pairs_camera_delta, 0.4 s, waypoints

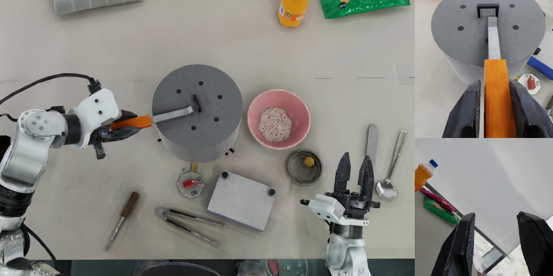R 261 39 761, 10 -99 -5, 56 10 -82, 36. L -129 -25 763, 75 -9 66, 36 89 -28, 20. Camera 923, 0 -29 -96

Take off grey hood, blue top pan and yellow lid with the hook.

R: position x=+48 y=+35 z=+55 rotation rx=-15.0 ry=-20.2 rz=+12.6 grip=+1 | L: position x=-2 y=-3 z=-1 rotation rx=+0.8 ry=-0.5 rz=-0.2 grip=-20
